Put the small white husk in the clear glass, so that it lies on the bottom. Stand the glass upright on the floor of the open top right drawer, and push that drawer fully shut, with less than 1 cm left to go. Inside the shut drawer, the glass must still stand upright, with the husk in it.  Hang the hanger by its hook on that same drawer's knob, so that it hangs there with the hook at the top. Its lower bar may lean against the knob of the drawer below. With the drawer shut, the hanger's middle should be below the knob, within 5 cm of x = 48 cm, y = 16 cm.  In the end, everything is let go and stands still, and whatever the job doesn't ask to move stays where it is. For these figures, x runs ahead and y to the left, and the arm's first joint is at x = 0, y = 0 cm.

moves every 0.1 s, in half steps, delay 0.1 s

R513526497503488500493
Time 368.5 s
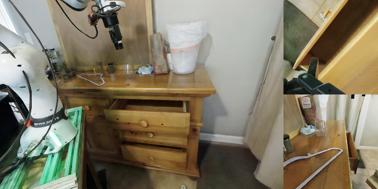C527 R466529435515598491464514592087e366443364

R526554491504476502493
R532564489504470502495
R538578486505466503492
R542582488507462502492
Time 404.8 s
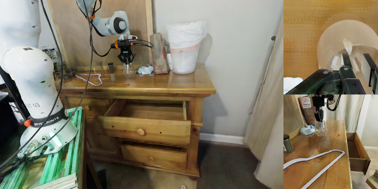C527 R466569497499600500403500525019e417449402

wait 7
R500492500
R500486500
R500482500
R500476500
R500472500
R500470500
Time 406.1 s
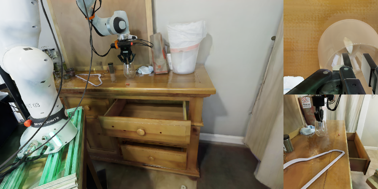C527 R466568497500600500403500525019e417449402

R500468497
R499468496
R498470494
R496468495
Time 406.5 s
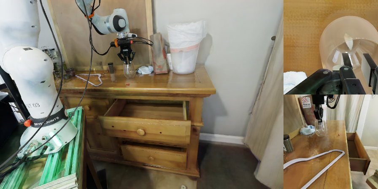C527 R466565498501600501403501525019e416449401

R496468495
R496470495
R496468495
R496468495
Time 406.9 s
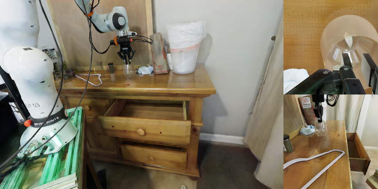C527 R466563498501600501403501525019e416448400

R495470497
R495468497
R495468497
R495470497
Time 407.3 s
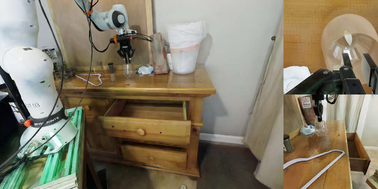C527 R466560498501600501403501525019e415447399

R495476497498500504540
R493480495498500504540
R493484495498500504540
R493486495498500504540
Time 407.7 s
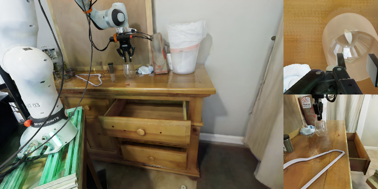C527 R467558498502600501403501525036e415447398

R493488495498500504540
R492488496498500504538
R493488498498500504529
R494490500500500503521
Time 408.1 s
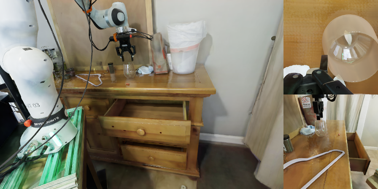C527 R466558497501600500403501525070e415447398

R496494501500500503512
R496500501
R497502503
R498504501
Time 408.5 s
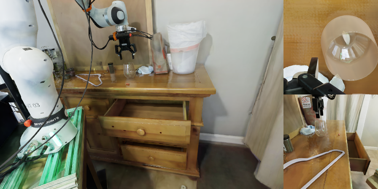C527 R466556497500600500403501525087e414447398

hold
hold
hold
hold
hold
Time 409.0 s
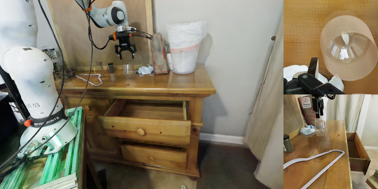C527 R466556497500600500403500525087e414447398

R501510502
R501516502
R501518502
R501522502
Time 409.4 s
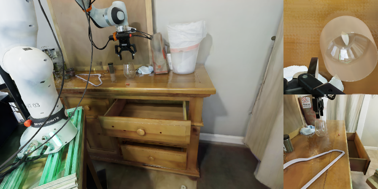C527 R465557497500600499403500525087e414447398

R503522503
R504522505
R504524505
R505524506
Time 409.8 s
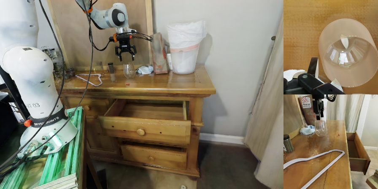C527 R465559496499600498403499525087e415447399

R505524506
R505524503
R505526503
R504524502
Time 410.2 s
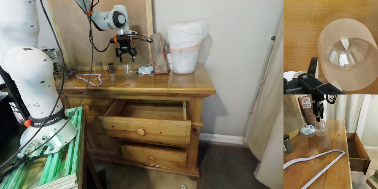C527 R465562497498600498403499525087e416448400

R504524502
R506526500
R507524502
R507524502
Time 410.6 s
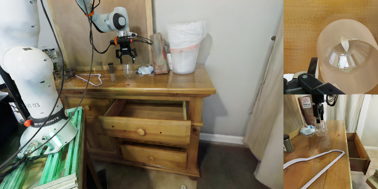C527 R465564497498600498403499525087e417449401

R507526502
R506524500
R507520499
R507514499
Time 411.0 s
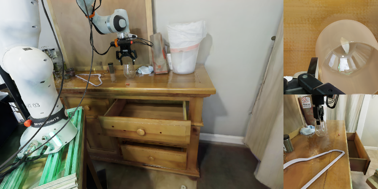C527 R465567497498600498403498525087e417449401

R507508499
R507506499
R507506499
R506506498
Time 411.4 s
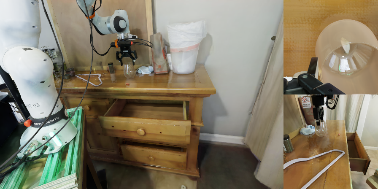C527 R465568497498600499403498525087e417449402

R506504498
R505502496
R503498497
hold
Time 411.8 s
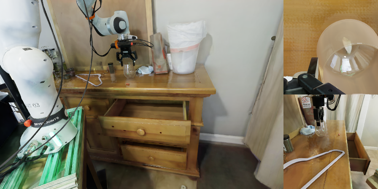C527 R466569497499600500403499524087e418449402

hold
hold
hold
hold
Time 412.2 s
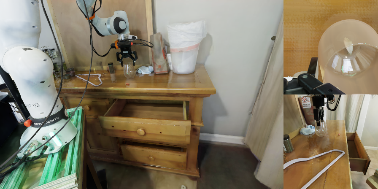C527 R466569497500600500403500525087e418449402

hold
hold
R500498500500500500460
R499498498500500500460
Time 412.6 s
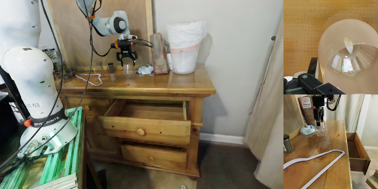C527 R466568497500600500403500525085e417449402

R499500498500500500460
R499500498500500500460
R499500498500500500460
R499500498500500500460
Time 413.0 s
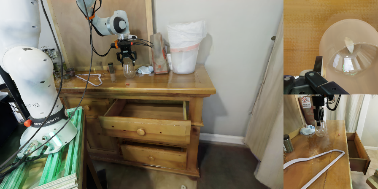C527 R466568497500600500403500525077e417449401

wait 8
R506474485
R511450467
R519440442
R524440420
R525446406
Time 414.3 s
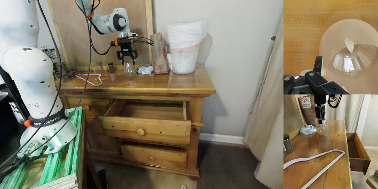C527 R468564493502600500404502526077e415447398

R514462423
R511470423501496507490
R509472424501496507490
R514472415501496507490
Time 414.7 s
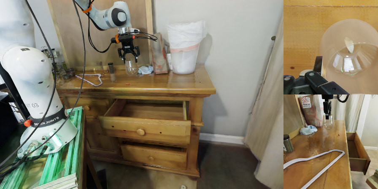C527 R473559481503600499404503527077e412443390

R510474431502496506490
R512476427502496506490
R512478424502496506490
R517480418502496506490
